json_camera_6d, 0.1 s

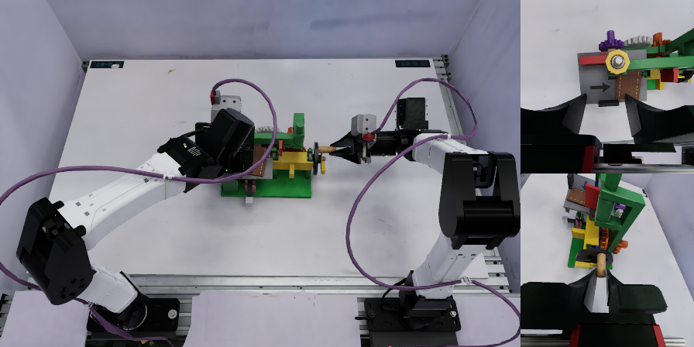R 179 -59 976, -95 -1 31, 9 -97 23, 16. L -71 -40 913, 9 -28 95, 99 7 -7, 72. Camera 955, -2 -48 -88
{"right": {"position": [0.179, -0.059, 0.976], "rotation": [-0.294, -0.245, -0.924, 0.087, -0.969, 0.229], "gripper": 0.016}, "left": {"position": [-0.071, -0.040, 0.913], "rotation": [0.045, -0.956, -0.288, 0.995, 0.069, -0.072], "gripper": 0.072}}

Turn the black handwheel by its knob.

{"right": {"position": [0.180, -0.051, 0.999], "rotation": [-0.308, -0.268, -0.913, 0.093, -0.963, 0.251], "gripper": 0.000}, "left": {"position": [-0.071, -0.040, 0.913], "rotation": [0.046, -0.957, -0.288, 0.995, 0.070, -0.072], "gripper": 0.072}}
